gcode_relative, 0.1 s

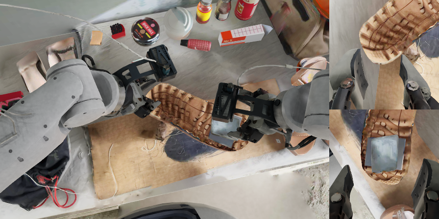R 338 -181 149, 22 45 -86, 91 -42 1, 74. L 426 -15 129, 15 -56 -82, -97 -26 0, 40. Camera 166 3 956, 26 -5 -96, -17 -99 0

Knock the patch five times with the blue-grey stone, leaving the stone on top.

M2
